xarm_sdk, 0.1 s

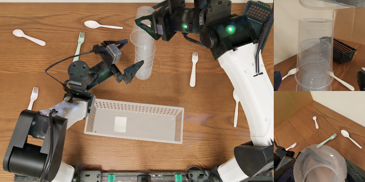R 408 8 388, 41 79 -46, 78 -56 -28, 54. L 386 42 235, 56 -83 5, -83 -56 5, 89. Camera 25 35 904, 33 -1 -94, 0 -100 1
right.set_servo_cartesian([408.2, 7.5, 387.5, -148.5, -57.4, 26.8])
right.set_gripper_position(500)
left.set_servo_cartesian([385.7, 42.4, 235.5, 42.1, -86.1, 81.9])
left.set_gripper_position(826)

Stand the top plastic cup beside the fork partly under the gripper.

right.set_servo_cartesian([410.3, 8.6, 396.6, -140.3, -53.9, 17.4])
right.set_gripper_position(488)
left.set_servo_cartesian([370.5, 48.8, 271.2, 38.5, -81.2, 89.8])
left.set_gripper_position(837)
